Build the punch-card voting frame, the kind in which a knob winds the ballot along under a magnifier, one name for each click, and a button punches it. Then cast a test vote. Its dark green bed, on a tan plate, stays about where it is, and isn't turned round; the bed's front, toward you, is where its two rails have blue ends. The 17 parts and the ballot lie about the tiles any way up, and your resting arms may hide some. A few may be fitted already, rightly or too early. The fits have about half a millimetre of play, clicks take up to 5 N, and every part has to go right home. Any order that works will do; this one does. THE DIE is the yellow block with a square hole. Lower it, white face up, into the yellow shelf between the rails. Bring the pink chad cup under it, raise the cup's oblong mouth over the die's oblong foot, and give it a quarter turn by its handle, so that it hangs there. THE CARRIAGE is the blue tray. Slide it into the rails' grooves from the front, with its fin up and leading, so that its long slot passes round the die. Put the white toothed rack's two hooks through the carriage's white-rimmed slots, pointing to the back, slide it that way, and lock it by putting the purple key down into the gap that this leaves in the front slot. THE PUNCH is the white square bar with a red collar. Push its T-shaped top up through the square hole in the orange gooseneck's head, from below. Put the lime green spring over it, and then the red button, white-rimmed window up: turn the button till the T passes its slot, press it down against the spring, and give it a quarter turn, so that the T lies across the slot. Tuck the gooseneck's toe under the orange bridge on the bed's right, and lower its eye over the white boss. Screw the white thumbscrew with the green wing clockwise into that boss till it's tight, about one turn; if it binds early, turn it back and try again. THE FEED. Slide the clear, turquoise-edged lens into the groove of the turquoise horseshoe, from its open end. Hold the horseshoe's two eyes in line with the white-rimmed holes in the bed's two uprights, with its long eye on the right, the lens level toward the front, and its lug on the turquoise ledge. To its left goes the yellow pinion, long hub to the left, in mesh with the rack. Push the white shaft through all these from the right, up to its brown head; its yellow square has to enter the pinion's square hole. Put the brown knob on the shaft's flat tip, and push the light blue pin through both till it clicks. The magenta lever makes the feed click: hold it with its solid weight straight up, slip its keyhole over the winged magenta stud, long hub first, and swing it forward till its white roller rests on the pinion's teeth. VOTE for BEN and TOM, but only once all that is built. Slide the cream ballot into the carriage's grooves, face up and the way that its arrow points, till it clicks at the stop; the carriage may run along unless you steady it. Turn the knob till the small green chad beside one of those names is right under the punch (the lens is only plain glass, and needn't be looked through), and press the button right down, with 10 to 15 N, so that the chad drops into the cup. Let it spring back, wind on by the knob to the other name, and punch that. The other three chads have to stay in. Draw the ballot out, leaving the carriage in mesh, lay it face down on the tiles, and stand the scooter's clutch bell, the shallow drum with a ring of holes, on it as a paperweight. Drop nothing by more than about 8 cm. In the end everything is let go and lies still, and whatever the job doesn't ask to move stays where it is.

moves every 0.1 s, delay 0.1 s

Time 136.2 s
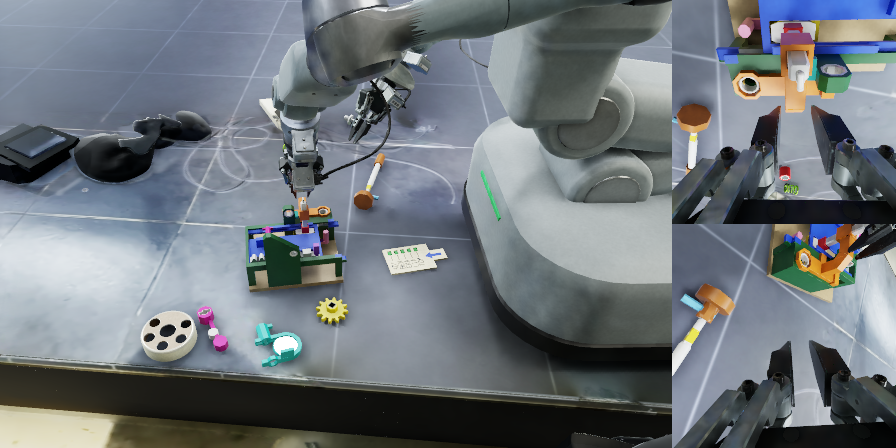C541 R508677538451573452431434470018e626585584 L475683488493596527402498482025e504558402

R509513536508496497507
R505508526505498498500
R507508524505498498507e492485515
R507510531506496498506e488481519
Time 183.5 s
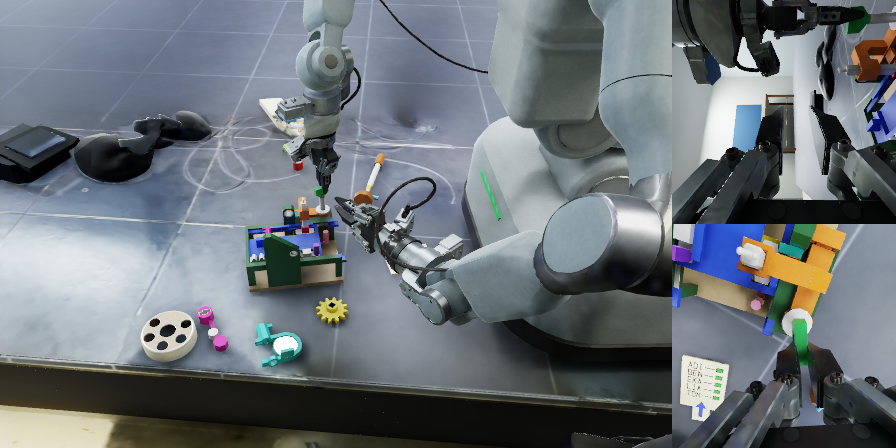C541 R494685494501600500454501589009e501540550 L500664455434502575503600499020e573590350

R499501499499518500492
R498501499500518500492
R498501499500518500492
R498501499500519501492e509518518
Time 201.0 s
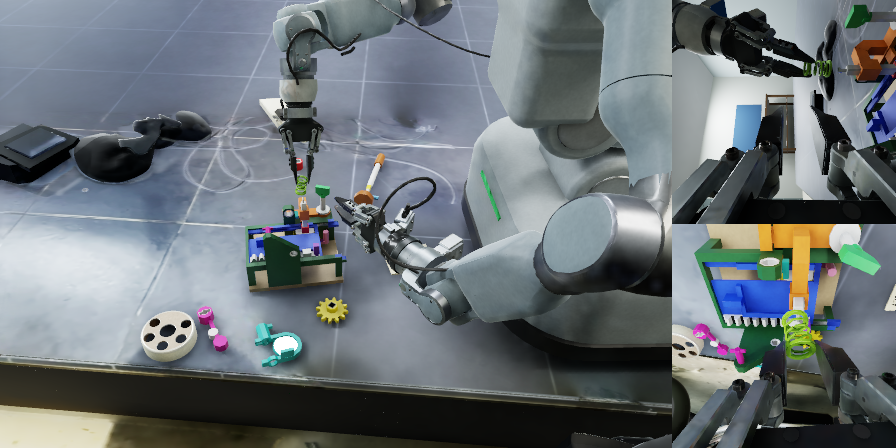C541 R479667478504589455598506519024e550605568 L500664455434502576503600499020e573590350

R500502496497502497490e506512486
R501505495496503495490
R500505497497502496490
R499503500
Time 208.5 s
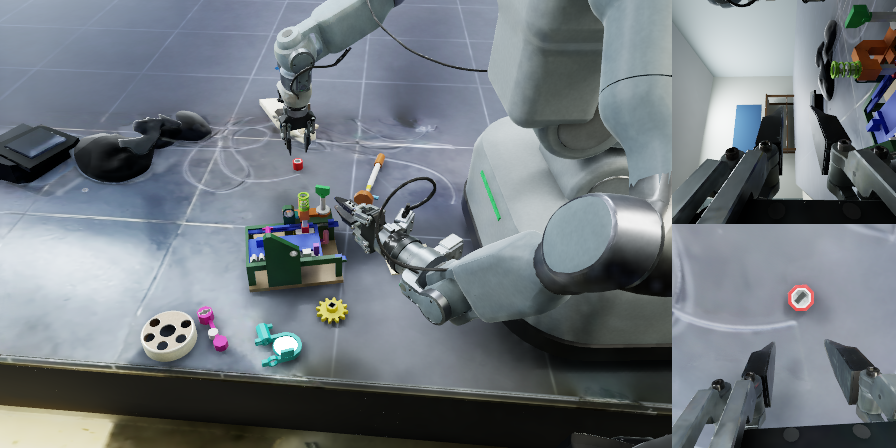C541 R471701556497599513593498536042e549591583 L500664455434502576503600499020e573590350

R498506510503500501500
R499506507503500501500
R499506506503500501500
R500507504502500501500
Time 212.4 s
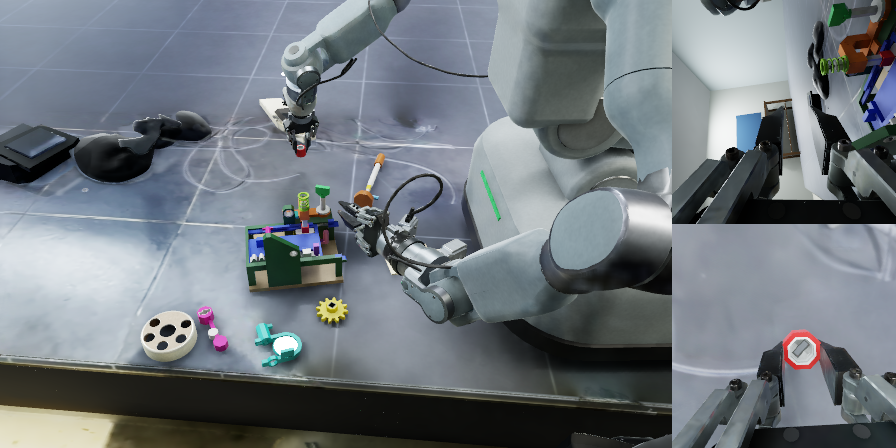C541 R473703563494597524595498532027e550591584 L502666452437510577496599484020e573586347

R499474492 L501500500494501503500
R503468492 L501503502491502504500
R501462492 L501504502490503504500
R499474492e497483511 L500501501494502503500
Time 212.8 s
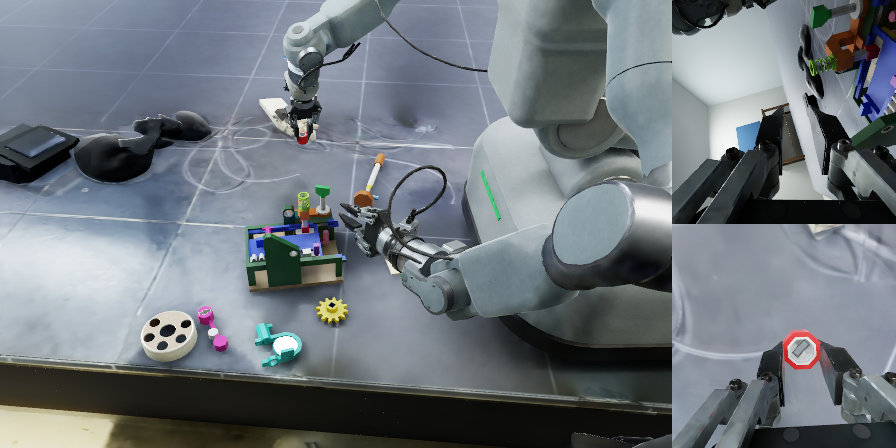C541 R474691561494597524595498532027e552586589 L502667452439516577490596472020e572583345

R499477492500496507490e505480516 L500504503491502505500
R501474494502492512490 L500509505485504507500
R505472491503490515490 L498508508484504507500
R506474487502489516490 L497508509485504507500
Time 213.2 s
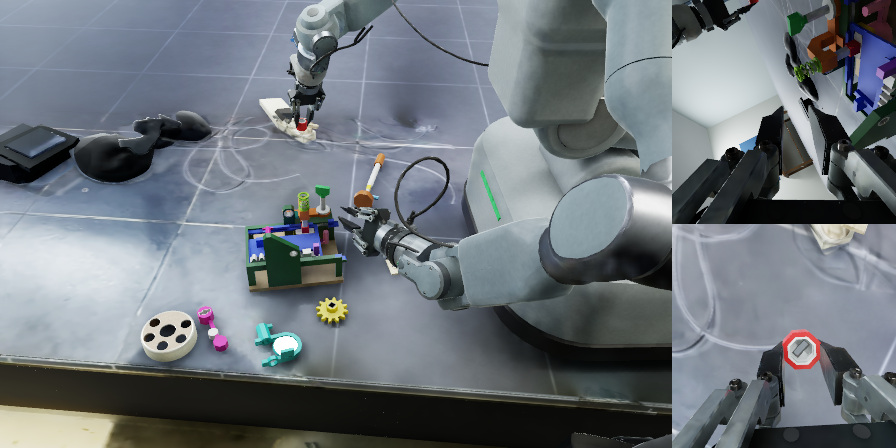C541 R474680559473593525590515542027e558577597 L500671453441528576479586452020e569581345

R507476486502488515490 L497509512485504507500
R506475488502488515490 L495511513485504507500
R507475487502488514490 L495510515485504507506
R507474488502488514490 L495512514484504508506
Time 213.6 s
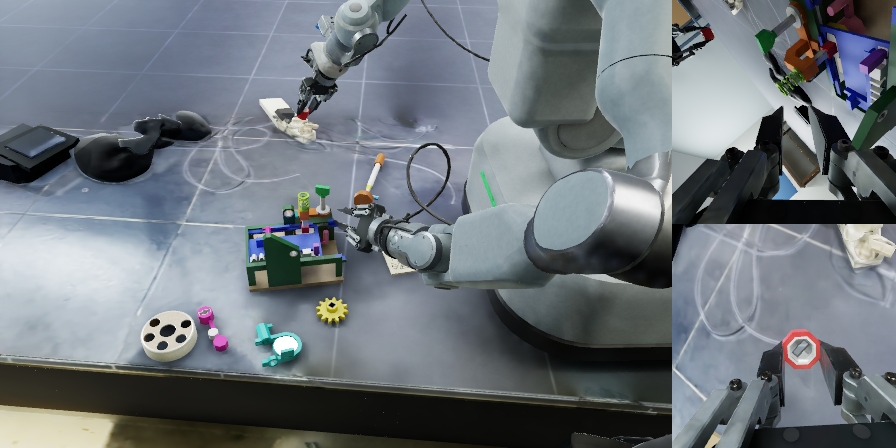C541 R476669556448583522576532557027e568568604 L498676457441540570468569435023e565582347

R507474486502487514490 L495511516485505508506e491509509
R507475488502487513490 L494512515485505507500e491510510
R508475487502487513490 L491512514485504507500
R507475488503487513490 L491512515485504507500
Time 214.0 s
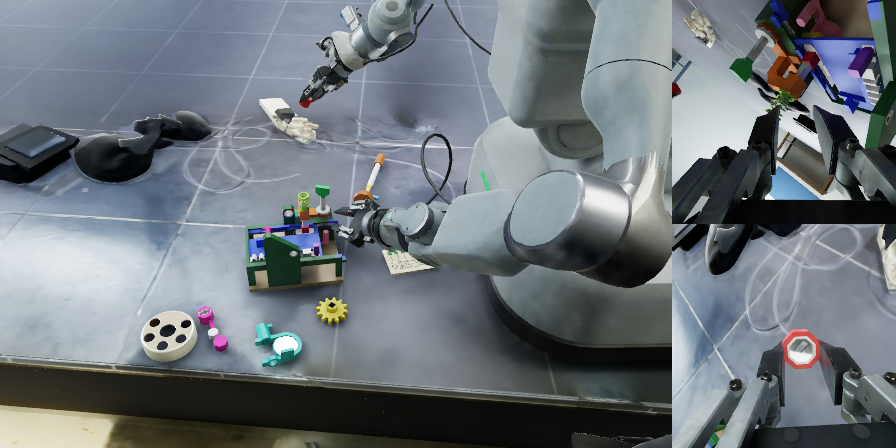C541 R479658552429569513555544571027e574559608 L494681462441550564457547423028e560586351

R508476487503487512490 L493513515484504507500
R507475488503487513490 L493513515484504508500
R506475488503487512490 L492513515485504507500
R507477488503486511490 L491515513484504507500
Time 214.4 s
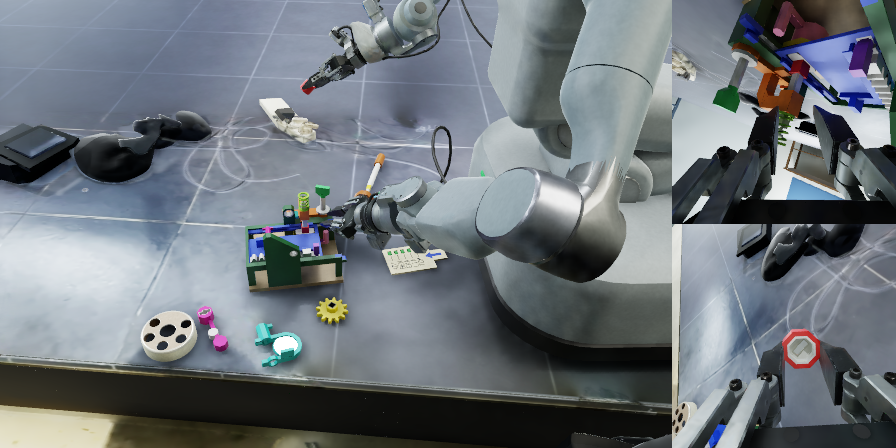C541 R481647547415553499530549582027e578550610 L490686468439558554449523417028e553591359

R505475487503486512490 L487516511483504508500
R506477488504486511490 L487516512484504507500
R505477487504486511490 L487516510489503505500
R504477488505486511490 L487515509493502503500
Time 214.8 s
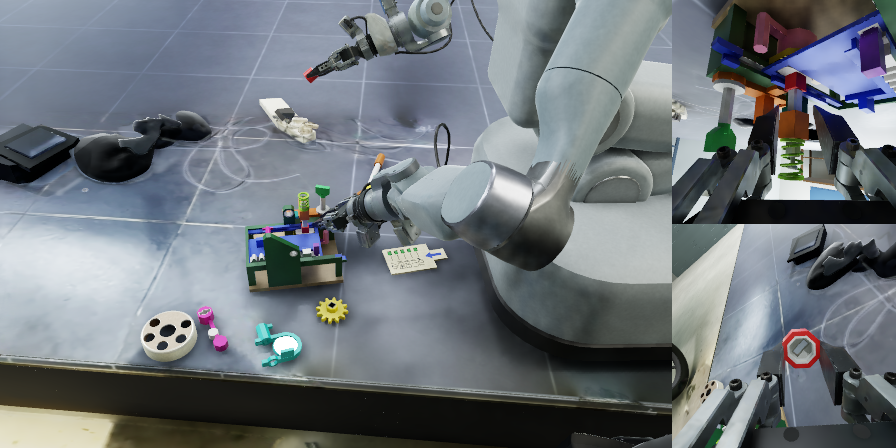C541 R483638541410540485506548588027e580544611 L486690473436561546444504418028e547595366

R504479488505486511490 L491511501496501501500
R503479489505486511490 L496503499
R503480488506486511490 L499501497
R501479488506486512490
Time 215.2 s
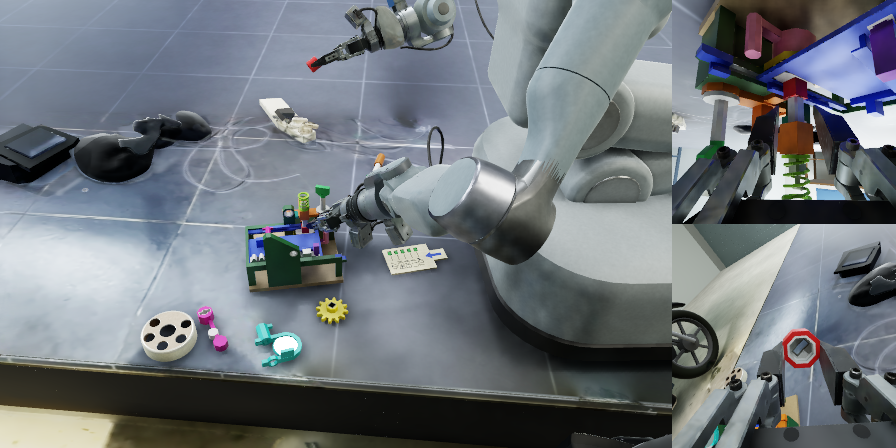C541 R486629536410527467479540589027e582538611 L484693474436562545443500418028e545596369

R501480487506486512490
R500481488506487512490
R500482487506487512490
R500482487506486512490
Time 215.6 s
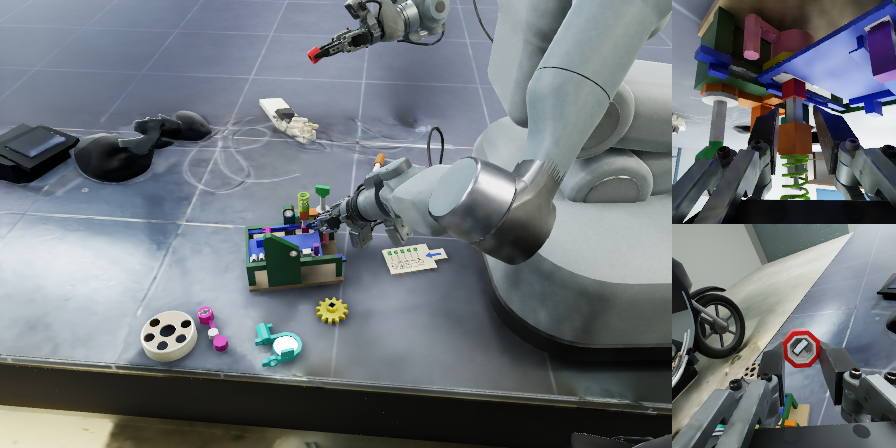C541 R487622529416518449454527585027e582535611 L484693474436562545443500418028e545596369

R499484487506486512490
R498485487507487512490
R497487486507487512490
R497488486506487511490
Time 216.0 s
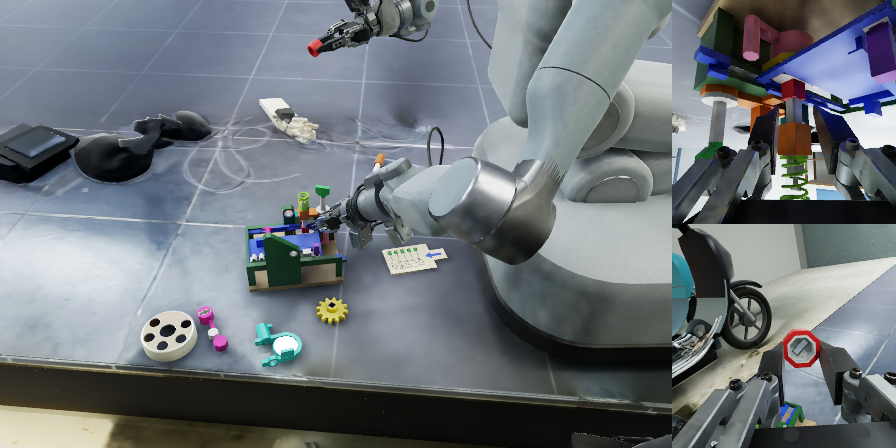C541 R488616523426510433434510575027e582536611 L484693473436562545443500418028e545596369

R496492493504492507490
R496494494504493506490
R498495490505491507490
R496494491504492507490
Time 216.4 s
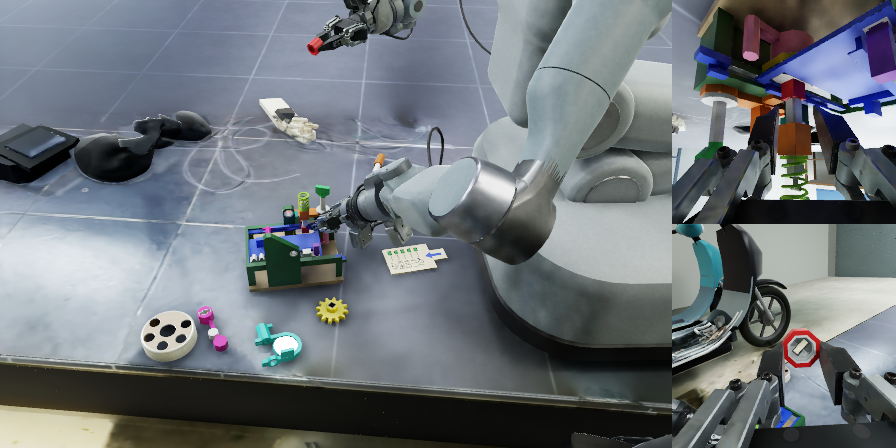C541 R488614519435508424424499565027e582537611 L484693473436562545443500418028e545596369

R496496496503495504490
R497497496503496503490
R497496495503495504490
R497496494503494505490
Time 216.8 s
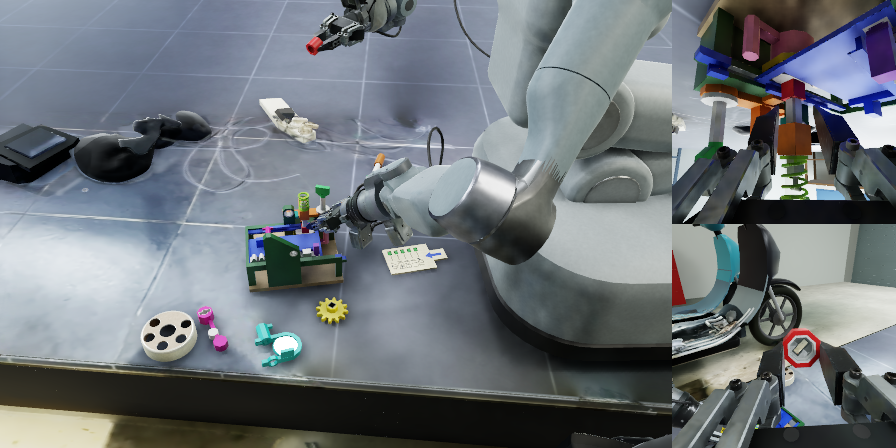C541 R487613516442507419419491558027e581539611 L484693473436562545443500418028e545596369

R496497494503494505490
R496497495503495504490
R497498498502497503490
R497498500
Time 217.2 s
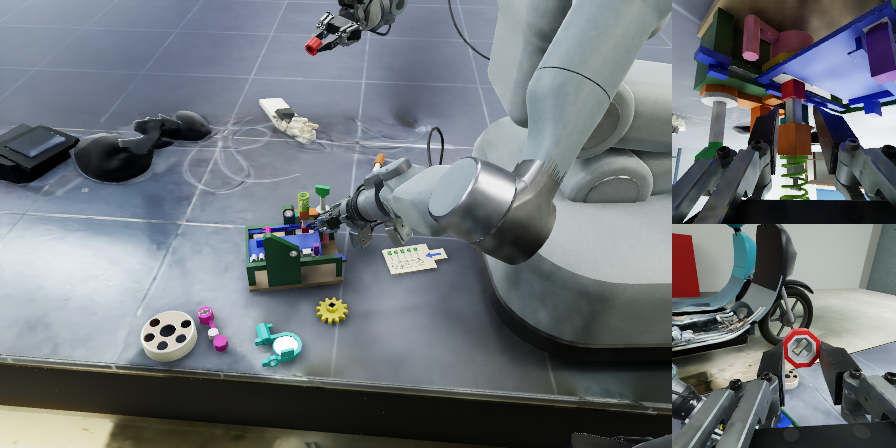C541 R487612515446507416416486552027e580540611 L484693473436562545443500418028e545596369

R498499500
R498498500
R498499500
R498499500
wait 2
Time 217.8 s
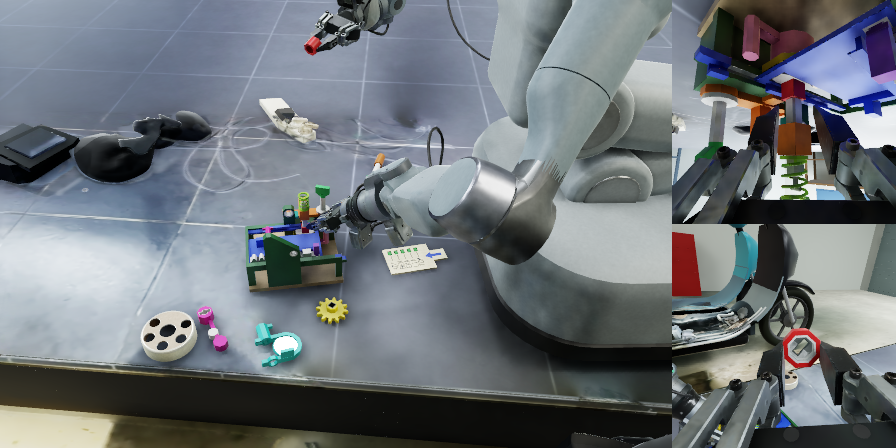C541 R487612514448507415415484550027e579542611 L484693473436562545443500418028e545596369

R499499494503494504490 L500501500
R499498487506488508490
R495497486508486510490
R495499487508486510490
R494500488507486509490
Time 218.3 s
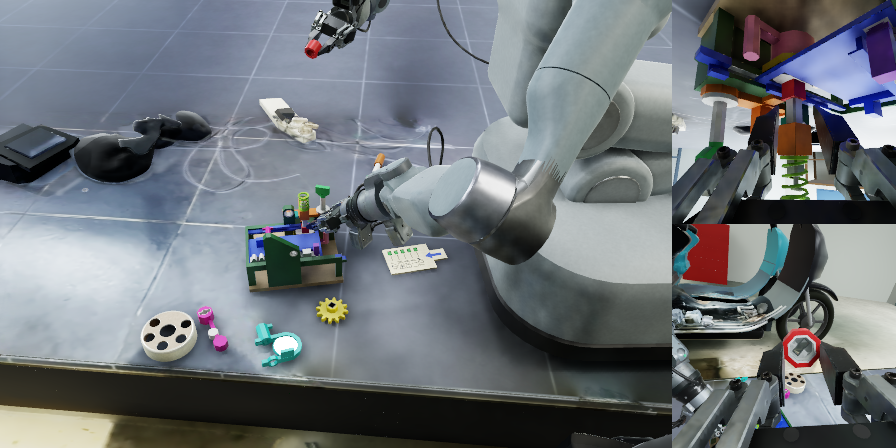C541 R486612509464510407410469532027e575546610 L484693473436562545443500418028e545596369

R494501488508485509490
R493502489508486509490
R493502489508486509490
R494504489509486508490
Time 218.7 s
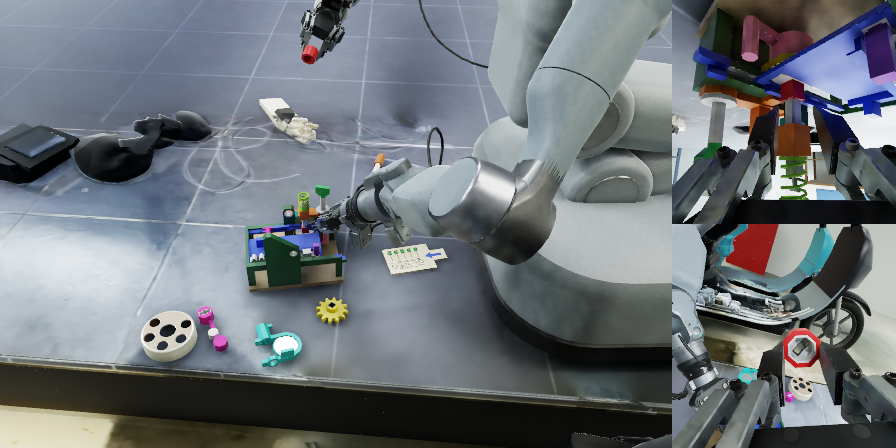C541 R484613503486520403411454503027e566554607 L484693473436562545443500418028e545596369

R493504489508486508490
R493505490508485508490
R493506490509485508490
R492505491509486508490e477519487
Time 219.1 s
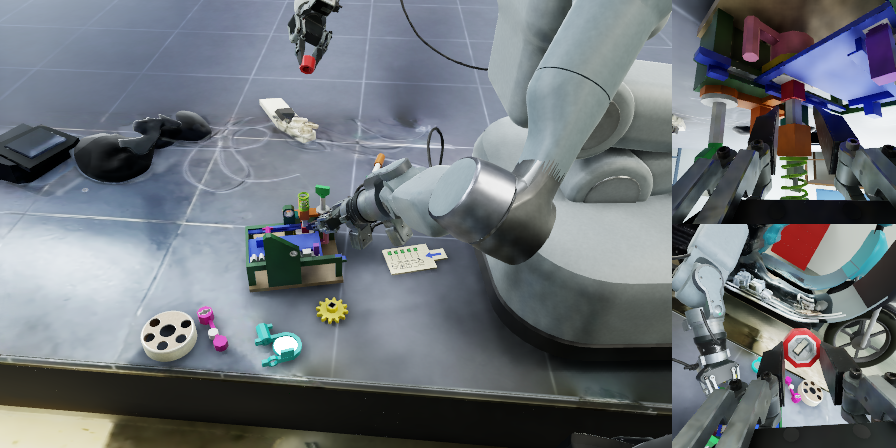C541 R482616499503530405418447480027e557560603 L484693473436562545443500418028e545596369

R494506491509486508490e477520486
R494507490509486507490
R494508491510486507490
R493507491510486508490
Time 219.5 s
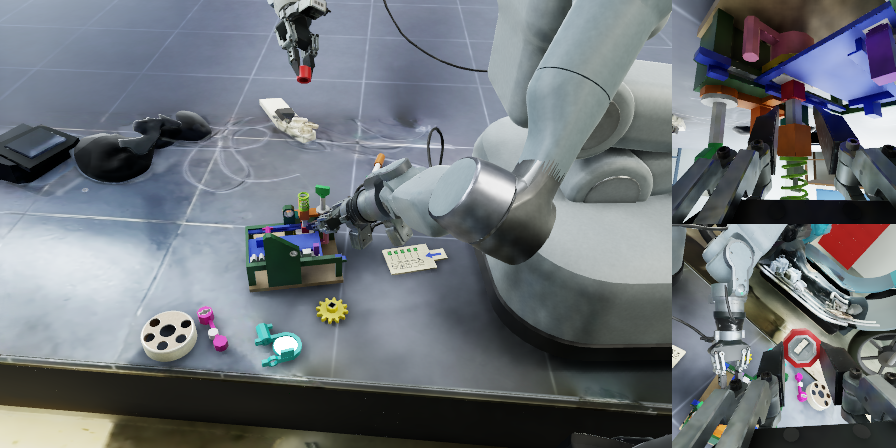C541 R480619496519545413431443455027e546565597 L484693473436562545443500418028e545596369

R495509492510486507490
R496509492510486506490
R496510493511486506490
R495510493511487507490
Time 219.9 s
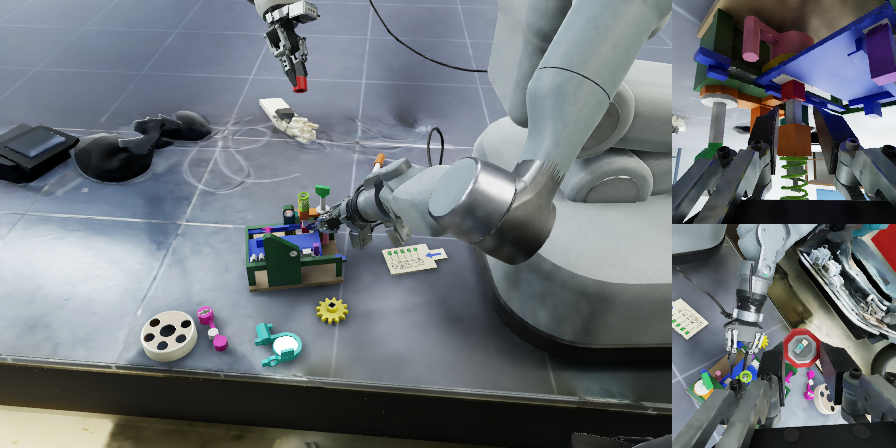C541 R478623493531560427449446433027e534565589 L484693473436562545443500418028e545596369

R496510493511487507490
R497511494512487506490e471480482
R497511493512486506490e470474481
R496512496513486507490
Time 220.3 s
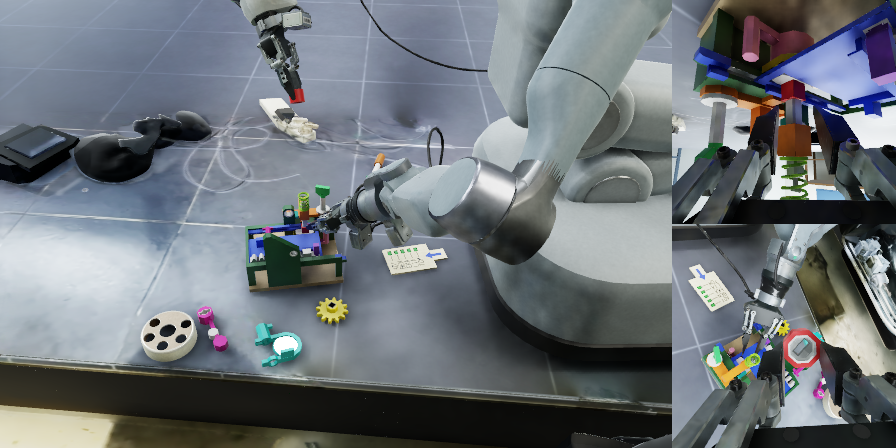C541 R476627489537577448472456415027e522560580 L484693473436562545443500418028e545596369

R497513496514487506490
R498513496513488506490e476479478
R498512495513488507490e477473478
R498513499514488507490
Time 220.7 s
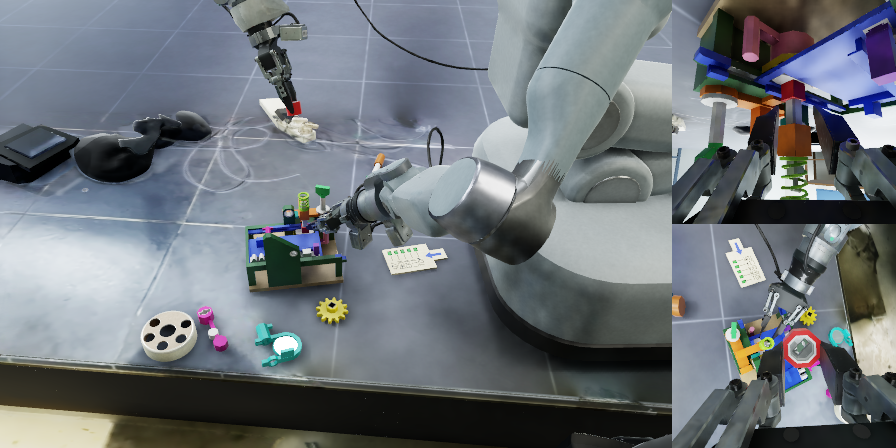C541 R474631488537587468489470405027e513554571 L484693473436562545443500418028e545596369

R499512496514488506490
R500513496514488506490e480478471
R499512496514488507490e481473470
R497516499514489507490
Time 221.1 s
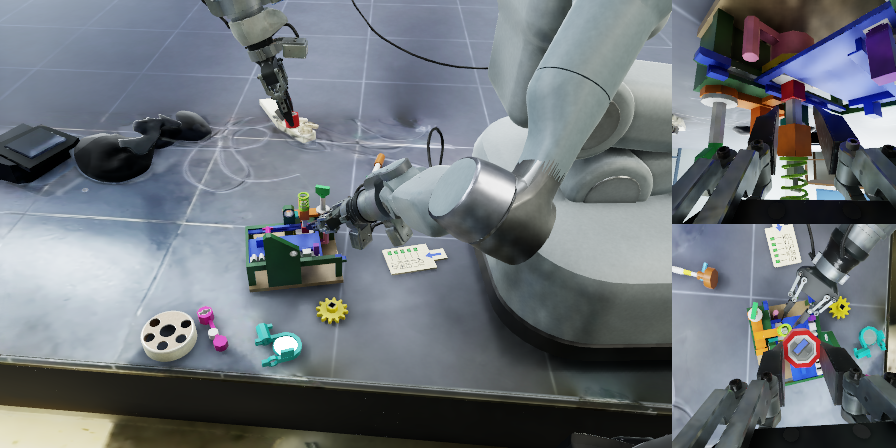C541 R472636485530595492509489401027e506547560 L484693473436562545443500418028e545596369

R499521496512491505490
R500529495506496502490e490494475
R500535495e493495480
R497537501
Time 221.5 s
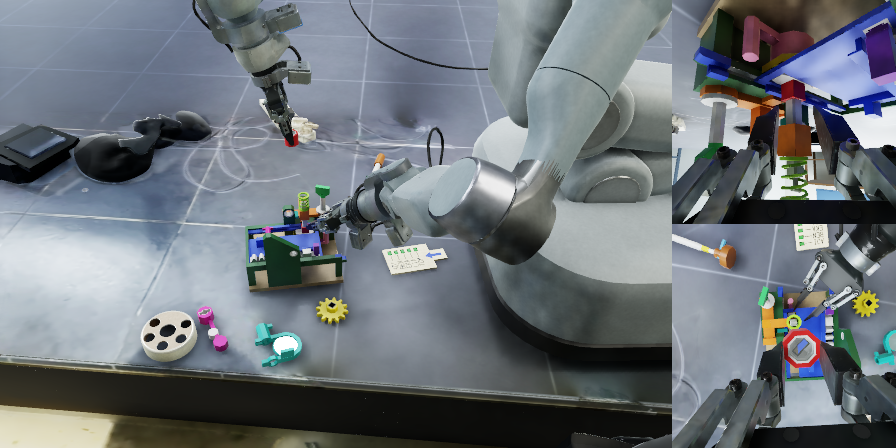C541 R472646482526597503517499401027e501544550 L484693473436562545443500418028e545596369

R499524499
R504525499e497503489
R503527499e497503488
R504527503
